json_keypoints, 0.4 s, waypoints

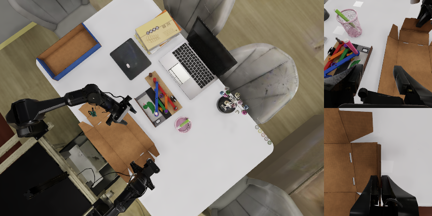R 313 -268 65, 9 0 -100, 2 -100 0, 3. L 436 -13 150, 18 -67 -72, -98 -18 -7, 54. Camera 533 -142 1063, 6 7 -100, 77 -64 0
{"right": {"points": [302.4, -268.0, 184.4, 312.7, -256.5, 64.8, 313.1, -279.0, 64.8]}, "left": {"points": [414.6, 67.6, 236.5, 399.8, -19.9, 147.8, 472.0, -6.3, 152.9]}}

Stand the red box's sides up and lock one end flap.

{"right": {"points": [309.3, -221.8, 188.6, 319.5, -213.3, 68.9, 320.0, -233.3, 69.2]}, "left": {"points": [433.0, 37.7, 174.7, 406.9, -44.4, 83.3, 480.6, -42.8, 90.8]}}
